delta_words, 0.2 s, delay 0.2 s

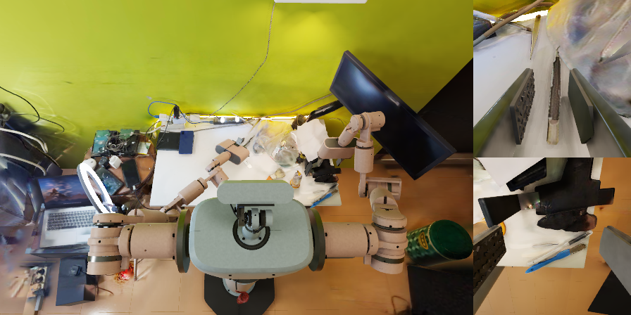R 448 1135 588, 0 100 1, 100 0 3, 82. L 70 1264 777, 51 49 70, 82 -4 -57, 29. Camera 1291, 2 88 47, 100 -2 0

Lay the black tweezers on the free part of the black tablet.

R right 2 down 1 near 1 tipaway 0 L right 6 up 3 away 2 tipaway 1 cw 1 tipleft 1 close 1
